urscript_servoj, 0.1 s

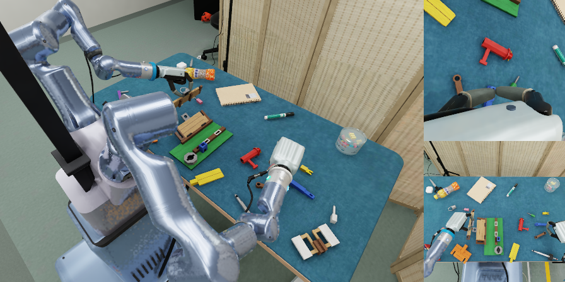R joints -14 -93 67 -82 -162 36 43, 377 -322 164, 29 49 -82, 89 18 43, 0, tips -6 84 129, -3 110 135, -12 86 85, -30 85 81, -49 91 78. L joints -43 -71 -18 -121 35 60 34, 393 121 182, 2 -57 -82, 99 -8 8, 30, tips -8 69 134, -6 122 142, 5 86 86, 23 87 81, 41 93 79. Camera -130 -521 780, 49 47 -73, 68 -73 0
servoj([-0.2496, -1.6213, 1.1608, -1.4256, -2.8190, 0.6255, 0.7556]) # right
rq_move(255) # right
set_thumb([-0.006, 0.084, 0.129]) # right
set_index([-0.003, 0.110, 0.135]) # right
set_middle([-0.012, 0.086, 0.085]) # right
set_ring([-0.030, 0.085, 0.081]) # right
set_little([-0.049, 0.091, 0.078]) # right
servoj([-0.7479, -1.2383, -0.3125, -2.1088, 0.6171, 1.0387, 0.5963]) # left
rq_move(179) # left
set_thumb([-0.008, 0.069, 0.134]) # left
set_index([-0.006, 0.122, 0.142]) # left
set_middle([0.005, 0.086, 0.086]) # left
set_ring([0.023, 0.087, 0.081]) # left
set_little([0.041, 0.093, 0.079]) # left

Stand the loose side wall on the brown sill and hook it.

servoj([-0.7478, -1.3394, -0.3334, -2.0954, 0.6148, 1.0704, 0.5613]) # left
rq_move(255) # left
